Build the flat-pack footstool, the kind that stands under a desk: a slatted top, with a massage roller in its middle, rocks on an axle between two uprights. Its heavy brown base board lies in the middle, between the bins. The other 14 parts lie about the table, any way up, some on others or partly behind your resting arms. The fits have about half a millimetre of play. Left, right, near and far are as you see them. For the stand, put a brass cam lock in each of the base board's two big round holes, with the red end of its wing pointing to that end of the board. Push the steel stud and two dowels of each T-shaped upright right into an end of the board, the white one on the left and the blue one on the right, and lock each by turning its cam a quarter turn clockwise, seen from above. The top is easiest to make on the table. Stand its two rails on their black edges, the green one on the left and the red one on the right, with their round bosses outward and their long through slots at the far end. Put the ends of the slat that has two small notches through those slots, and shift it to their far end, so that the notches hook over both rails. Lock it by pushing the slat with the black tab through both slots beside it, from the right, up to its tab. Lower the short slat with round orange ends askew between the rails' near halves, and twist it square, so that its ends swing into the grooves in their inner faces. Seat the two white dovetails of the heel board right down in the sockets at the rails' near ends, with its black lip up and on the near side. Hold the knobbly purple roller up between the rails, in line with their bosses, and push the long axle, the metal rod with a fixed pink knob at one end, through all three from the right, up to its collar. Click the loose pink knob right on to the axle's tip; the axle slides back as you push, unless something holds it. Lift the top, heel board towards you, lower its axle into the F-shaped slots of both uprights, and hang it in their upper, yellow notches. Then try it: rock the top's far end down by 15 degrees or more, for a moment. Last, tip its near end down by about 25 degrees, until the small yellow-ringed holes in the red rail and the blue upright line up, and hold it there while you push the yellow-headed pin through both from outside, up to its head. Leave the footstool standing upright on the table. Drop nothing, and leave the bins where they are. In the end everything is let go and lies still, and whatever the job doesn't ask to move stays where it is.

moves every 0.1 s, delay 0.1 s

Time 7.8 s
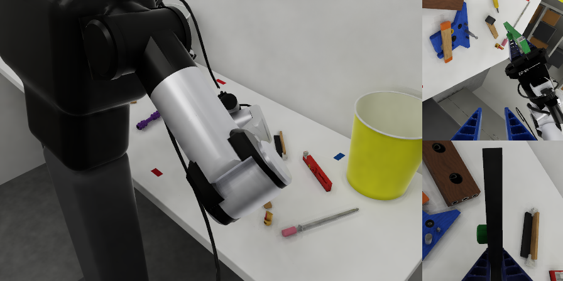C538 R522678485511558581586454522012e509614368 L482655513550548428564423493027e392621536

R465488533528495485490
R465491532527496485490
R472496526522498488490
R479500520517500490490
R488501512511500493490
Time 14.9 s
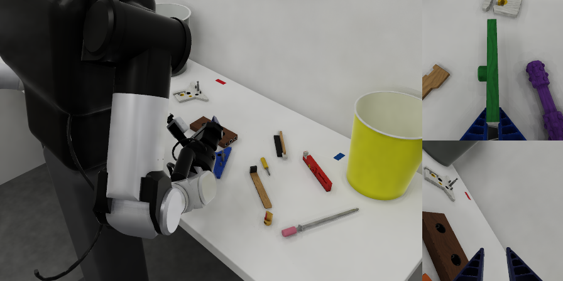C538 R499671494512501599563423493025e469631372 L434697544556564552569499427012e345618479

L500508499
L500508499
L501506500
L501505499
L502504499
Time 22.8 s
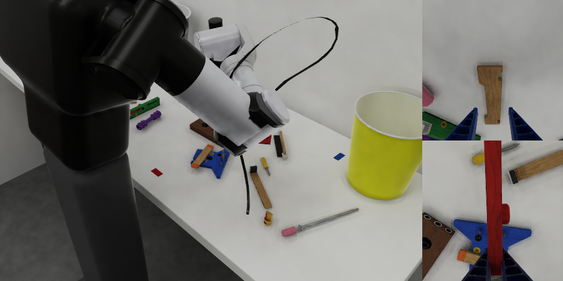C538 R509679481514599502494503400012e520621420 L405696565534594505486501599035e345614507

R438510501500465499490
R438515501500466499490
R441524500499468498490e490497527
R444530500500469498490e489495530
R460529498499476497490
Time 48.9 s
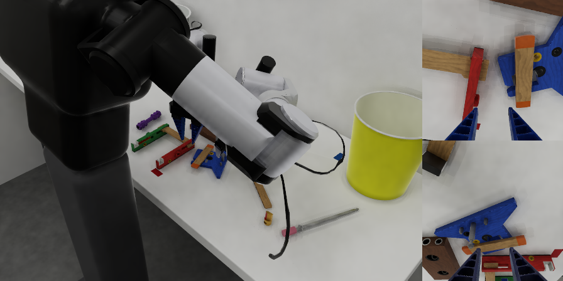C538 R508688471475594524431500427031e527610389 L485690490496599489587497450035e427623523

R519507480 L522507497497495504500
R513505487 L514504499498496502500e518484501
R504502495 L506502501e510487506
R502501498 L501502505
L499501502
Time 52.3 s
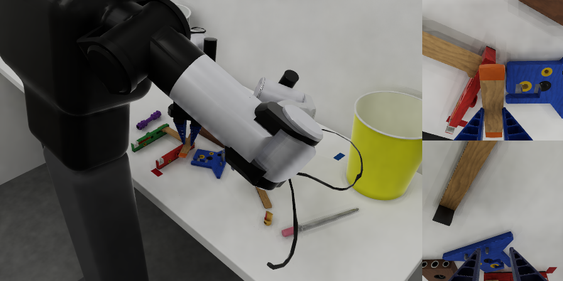C538 R516691463475594524431500428031e527607382 L479692491496599485597500476021e425617531

L449502507499482500490
L460506504498486500490
L475506503499491499490
L485505502500495500490
L494502500
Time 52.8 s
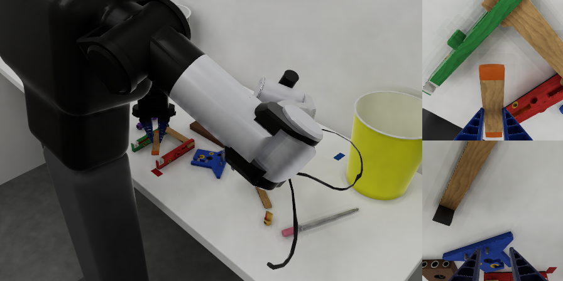C538 R516691463475594524431500428031e527607382 L458693495500599483600500501021e400619538

hold
hold
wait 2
L500504501
L500507501
L499507501
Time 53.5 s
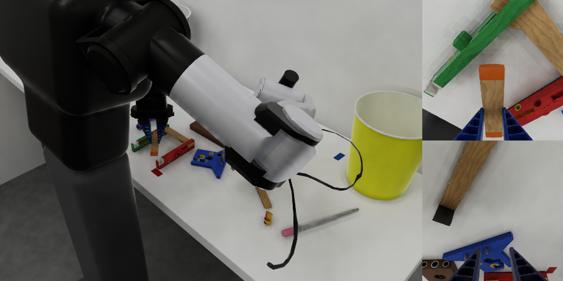C538 R516691463475594524431500428031e527607382 L457695495501599483600500504021e399619538

L499506499
L500507499
L499507499
L499504499
L499502498499495500490
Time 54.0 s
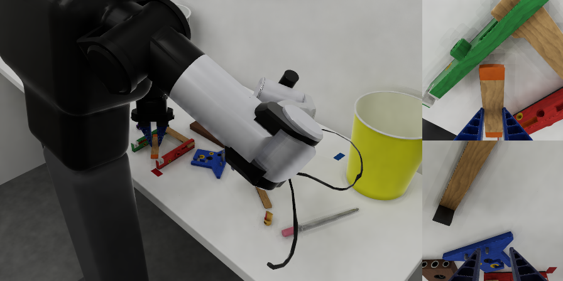C538 R516691463475594524431500428031e527607382 L457698495501599483600500504021e398620537

L500501499499490500490
L500500500500489500490
L500500500500489499490
L499500499500489499490
L499500500500489500490
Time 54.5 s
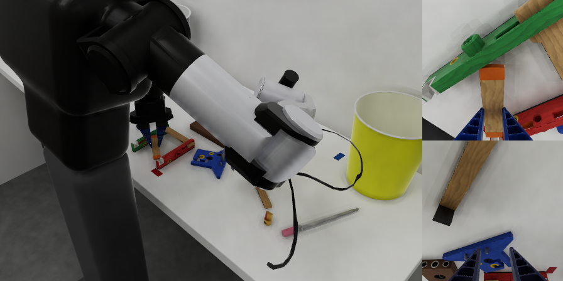C538 R516691463475594524431500428031e527607382 L457698495504598483598499522021e394621536

L500500499499489500490
L500500500500489500490
L500500500500488500490
L499500499500487500490
L499500499500485500490
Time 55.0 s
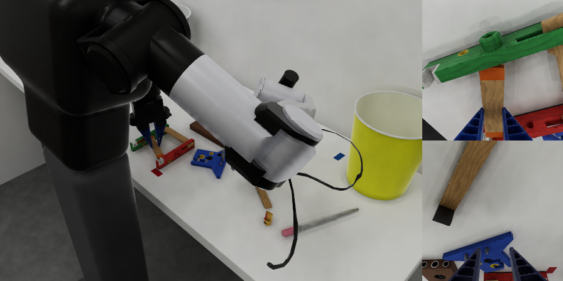C538 R516691463475594524431500428031e527607382 L457698495508598485590499543021e390623533

L500499498499483500490
L500499498499483500490e489510485
L500500498500483500490e489511484
L500500498499487500490
L499499498499492500490
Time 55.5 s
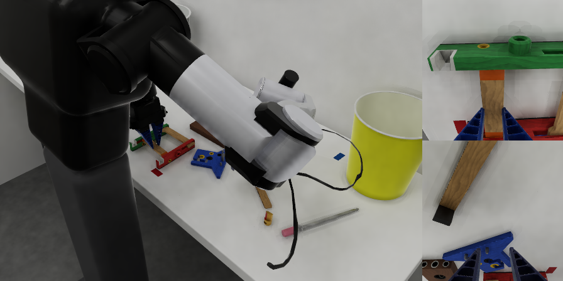C538 R516691463475594524431500428031e527607382 L457698495512598488573500568021e385627528

L500499500500496500490
hold
hold
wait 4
R492500504
R485500508 L501500499
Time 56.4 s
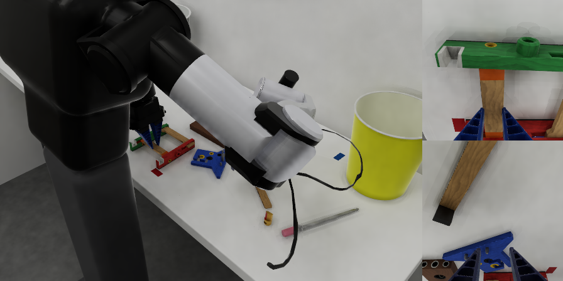C538 R516691464475594524430500428031e527607383 L457698495513598488569500572021e384628527

R468500517
R458500524
R450499527
R453500526
R453500526500500500500
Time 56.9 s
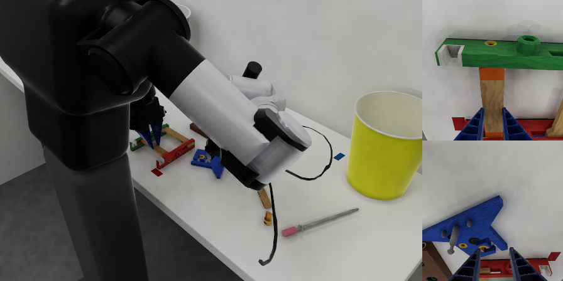C538 R498692474475594524430500429031e524615390 L457698495513598488569500572021e384628527

R453500526
R460499522e482522525
R469499517e483518520
R480500511
R487501506
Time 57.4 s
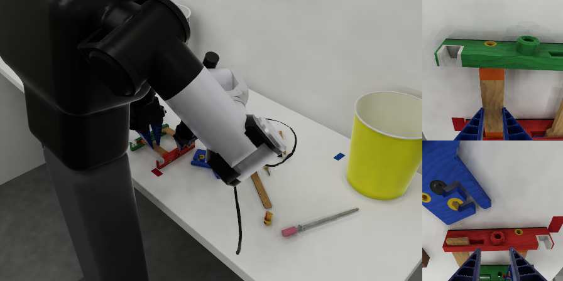C538 R478692485475594524430500429031e516625402 L457698495513598488569500572021e384628527

R496501503
hold
hold
hold
hold
L500501500
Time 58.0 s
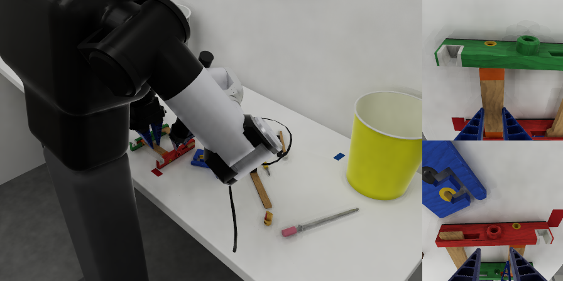C538 R476692486475594524430500429031e515627404 L457698495513598488569500572021e384628527

L500501500499500499490
hold
L498501501
hold
hold
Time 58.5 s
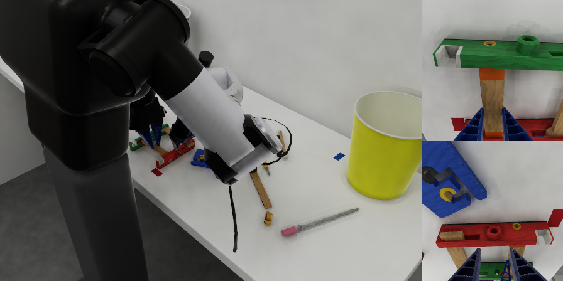C538 R476692486475594524430500429031e515627404 L457698495514598487569500572021e384628527

hold
hold
hold
hold
R499506501500500500494
R498511502500499500494
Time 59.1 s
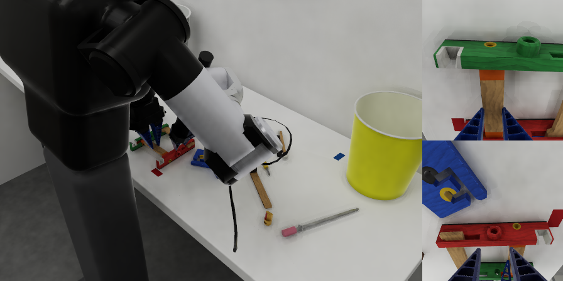C538 R476692487476594524430500429030e515627404 L457698495514598487569500572021e383627527

R497509502
R498508502
R498507502
R497507501
R497506501
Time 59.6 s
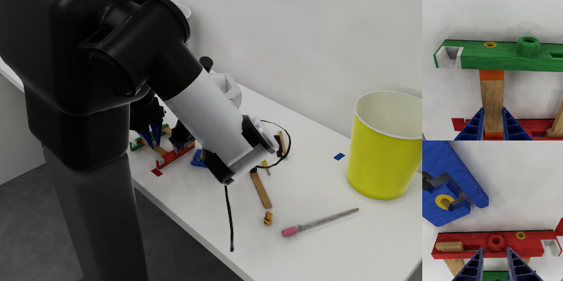C538 R475697488476594524430500428026e514628405 L457698495514598487569500572021e383627527

R498505501
R498505501
R497505501
R497505501
R499503501500499500482
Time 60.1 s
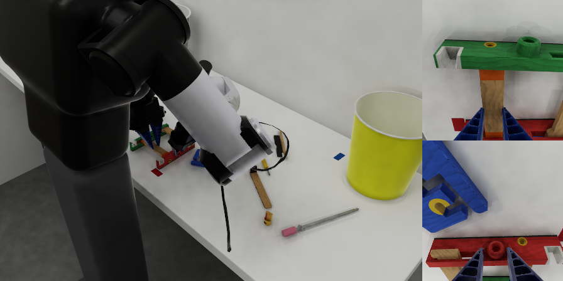C538 R475699488476594524430500428026e512628406 L457698495514598487569500572021e383627527

R499501500500499500482
R499499500500500500491
R499499500500500500491
R499500500500500501491
R499500501
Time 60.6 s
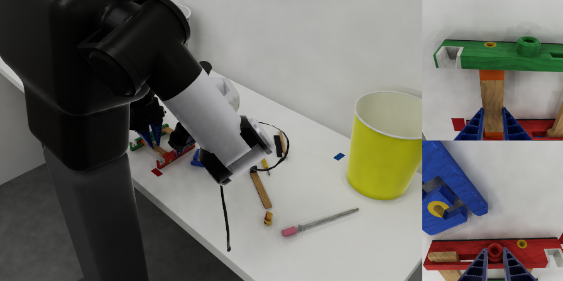C538 R475700488476594523431500428018e512629406 L457698495514598487569500572021e383627527

R499500501
hold
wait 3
R499500499 L499500500500501501490
R498500499500501500490
R497500498 L499499501501502500490
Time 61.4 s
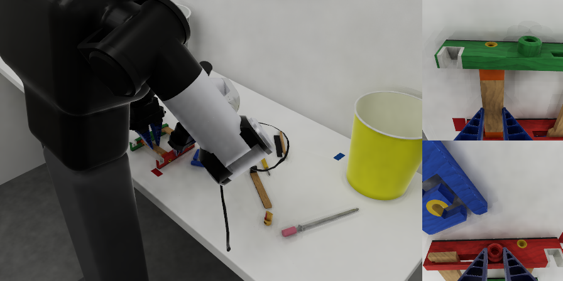C538 R474700488475594524430500428018e512629406 L457698495513598487570500572021e384627527

R496499498500502500490 L498499501
R496499498 L498500500
R497500499 L499500500500502500490
hold
hold
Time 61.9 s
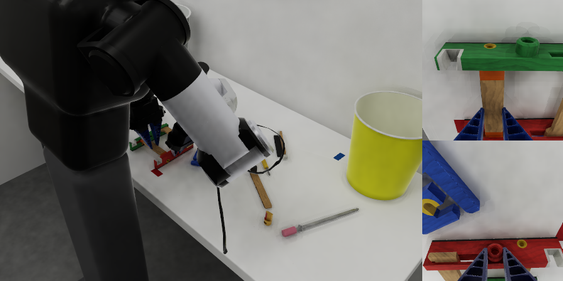C538 R473700488476594524429500430018e511629405 L456698495513598487571500570021e383627527

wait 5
L499500500500502500490
R500500499500502500490
R499500499
R499500500500502500490 L500500501
L499500501
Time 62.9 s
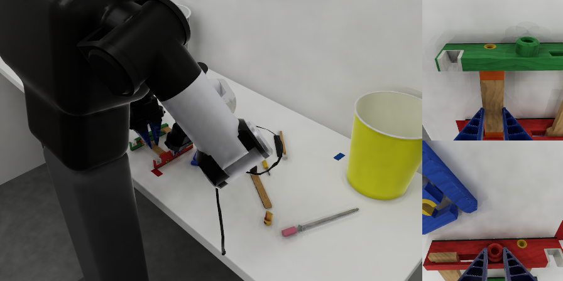C538 R473700488476594525428500431018e511630405 L456698495513598487573500569021e383627528

hold
hold
hold
hold
hold
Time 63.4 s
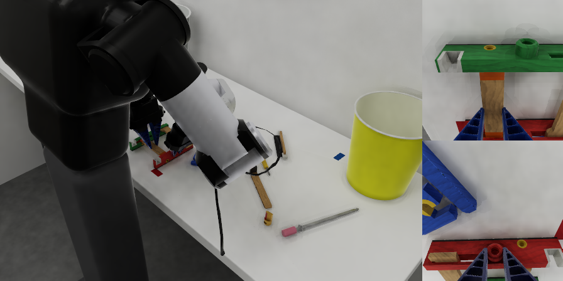C538 R473700488476594525427500432018e510630404 L456698495513598487573500569021e383626528

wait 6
R499500499
R498500498500501500490
R498500498 L500500501500500500514
R498500499 L500500500500500500510
R499500499500500500514 L500500500500500500506
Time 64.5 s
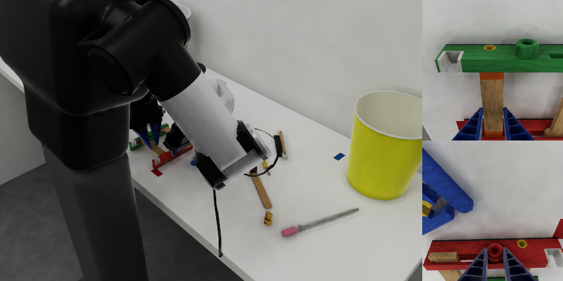C538 R472700487477594525426500433018e510630404 L456698495513598487573500569027e383626528

R499500499500500500510
R499500499500500500506 L498489501
L497478503
R502490497 L518475509502508490491
R505481495 L538476512505516480491
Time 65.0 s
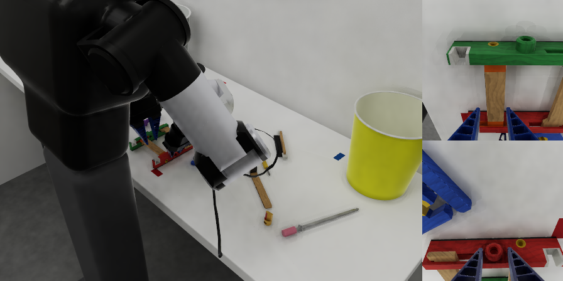C538 R472699487477594525426500433027e510630403 L456693496515598486575498567028e382625530

R521474498500504499493 L551483514508520474495
R536471500500508499493 L559489515511523471500
R551476504500512499500 L558493516514522472500e500502498
R558483506499515499500 L558493515515521471500e503505496
R562490506499516498500e508493493 L559493514517519471500
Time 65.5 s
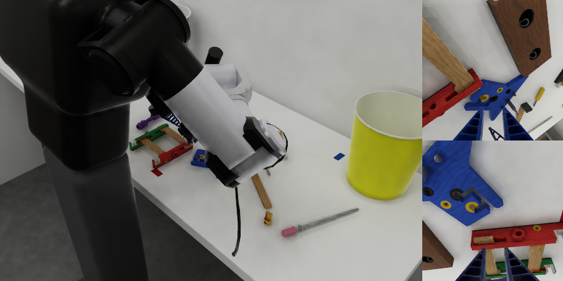C538 R488688486480594527418499443021e517625400 L485684503557581489580447528022e382622532

R562494505500516498500e505495494 L558495516520517472500
R561499504500516500500 L548495511517513477500
R563501504500517500500 L538498510515509482500
R564502505500517499500 L525499506510506488500
R563503505500516500500 L515500504506503494500
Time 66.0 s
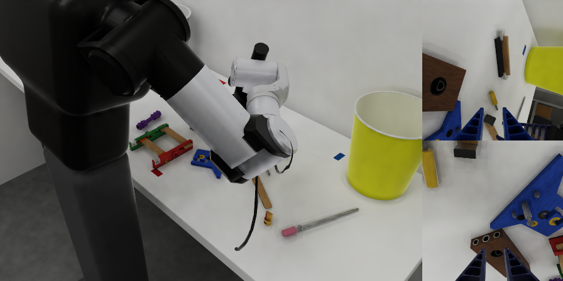C538 R519686488490595531405500470021e521621398 L511681509585552491551415489022e388626530

R562508504501516500500 L507500502503502497500
R562512504501516500500 L503500499
R549514503501513500500
R539513503501511500500e498503514
R524511501500507500500e497504511
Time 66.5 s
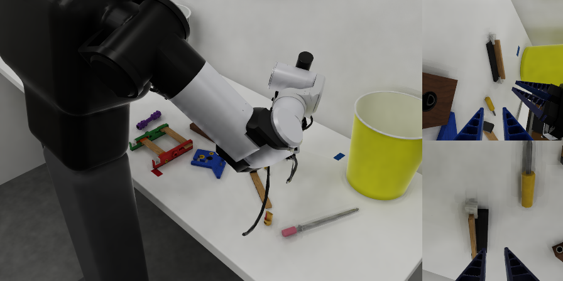C538 R548691490498594534400500495021e523619402 L514681509587549491547413485022e390626530

R516506501500504500500
R508502502
R503500501
hold
hold
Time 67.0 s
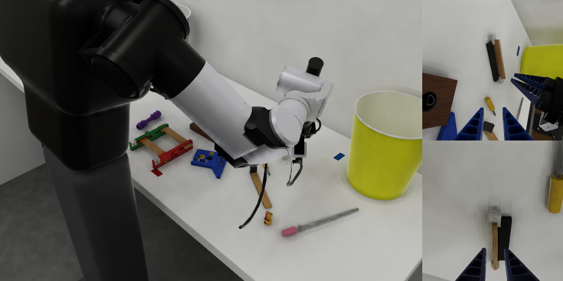C538 R554694491500594534400500500021e523620406 L514681509587549491547413484022e390626530

hold
R500506503
R500511505
R500509503
R500507502
R500508503
R499508503
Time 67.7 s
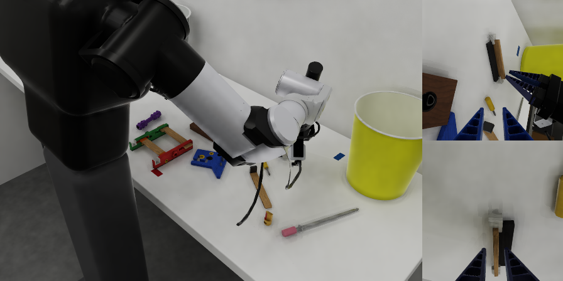C538 R554698492500594534400500500021e522621408 L514681509587549491547413484022e390626530

R501506502
R501505502
R500505502
R500506502
R500505501
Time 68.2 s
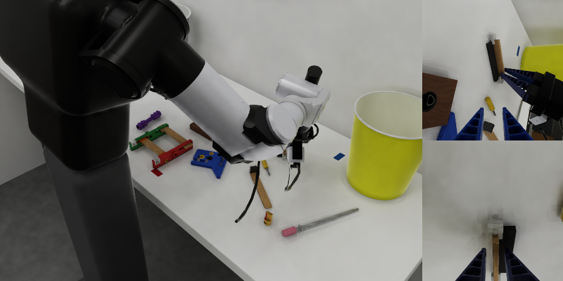C538 R554701494500594534400500500021e521621410 L514681509587549491547413484022e390626530

R500503500500500500480
R500501500500500500480
R500501500500500500493
hold
hold
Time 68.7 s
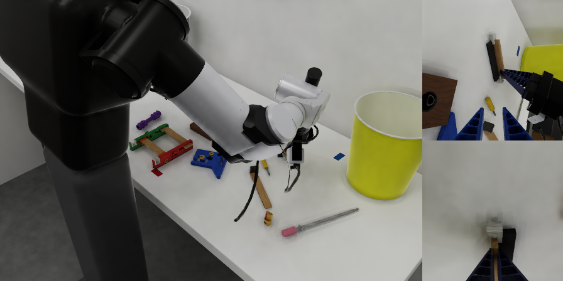C538 R554701494500594534400500500006e521621410 L514681509587549491547413484022e390626530

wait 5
R499491500
R498481500
R479476506504499510496
R458478511508498520496
R451480511509498522496
R450480511508498523496
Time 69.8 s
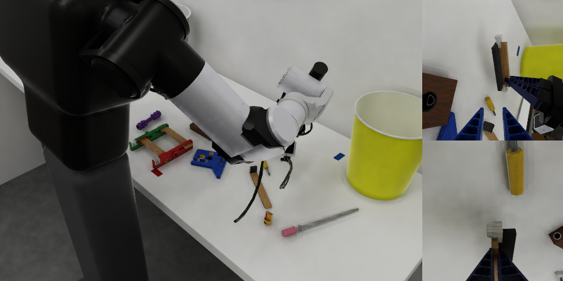C538 R541693497481589541402480498006e521621409 L514681509587549491547413484022e390626530

R458484509507498519496
R468488508505499515496
R479492504503499510496
R488494503502500506496
R496497501
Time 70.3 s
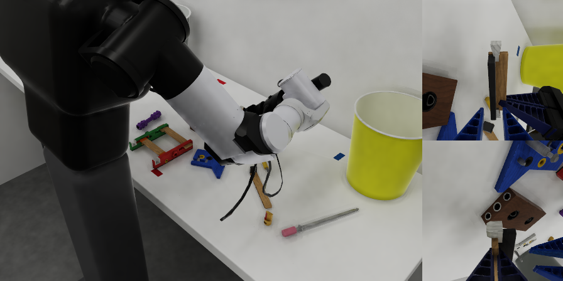C538 R523686501456576548411454492006e518624410 L514681509587549491547413484022e390626530

hold
hold
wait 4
L506503500
L510506499
L508505499
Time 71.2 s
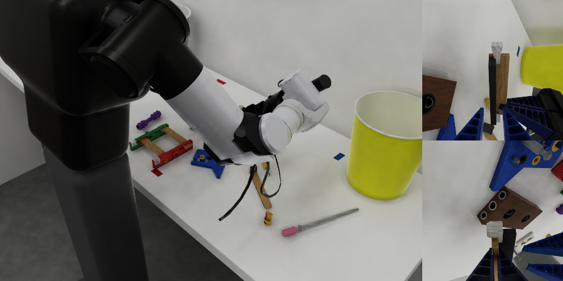C538 R522686501455575549412453492006e518624410 L515681509587548491547413484022e392626530

L506505500
L507504500
L507504499
L505504500
L504503500
